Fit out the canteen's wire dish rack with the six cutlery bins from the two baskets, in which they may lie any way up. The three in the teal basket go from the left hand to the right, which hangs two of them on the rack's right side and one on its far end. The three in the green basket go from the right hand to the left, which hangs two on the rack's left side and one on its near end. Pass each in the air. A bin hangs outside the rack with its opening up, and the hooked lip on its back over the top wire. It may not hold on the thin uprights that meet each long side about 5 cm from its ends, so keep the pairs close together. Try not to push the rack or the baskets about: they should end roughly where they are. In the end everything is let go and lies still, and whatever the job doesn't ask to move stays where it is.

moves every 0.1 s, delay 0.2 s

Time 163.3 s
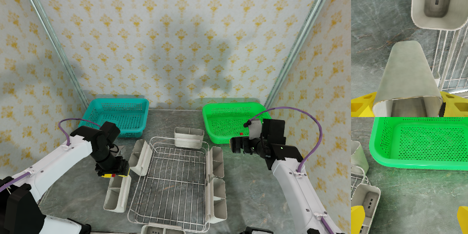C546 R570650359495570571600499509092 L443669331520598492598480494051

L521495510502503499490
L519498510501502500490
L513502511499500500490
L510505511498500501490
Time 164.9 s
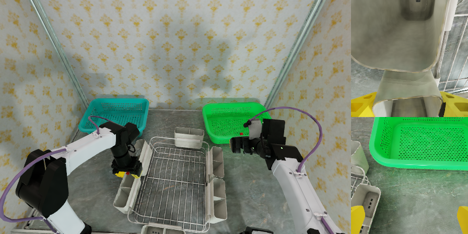C546 R570650359495570571600499509092 L452677332514596476598483487051

L504501510
L504501510
L504501510
L503501509
L502501508
L501501506
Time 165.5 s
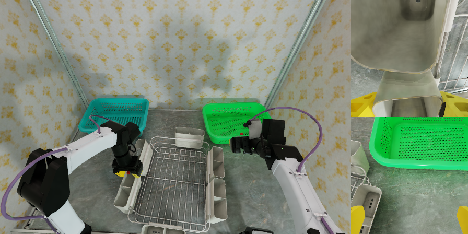C546 R570650359495570571600499509092 L452677333513596476598483487051

L501501506
L501501506
L501501506502499500528
L501501505502499500528
L501501504501499500524
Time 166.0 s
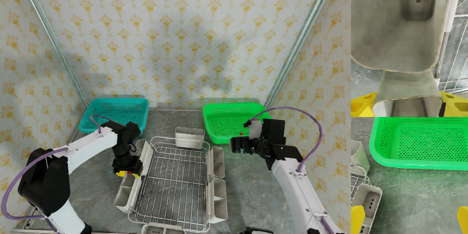C546 R570650359495570571600499509092 L453677333513596476598483487052

L497497496
L496496493
L496496493
L495488493501501499500
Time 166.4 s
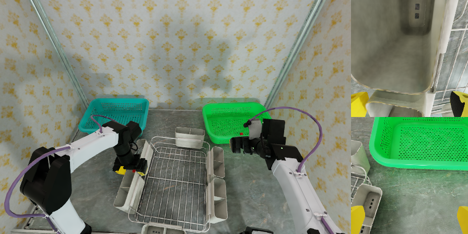C546 R570650359495570571600499509092 L454678336514597480598483488077

L494481493504500498500
L492469494509499496500
L491458495513498494500
L491455494515499493515
L492459494513499494515
L493467495511499495508
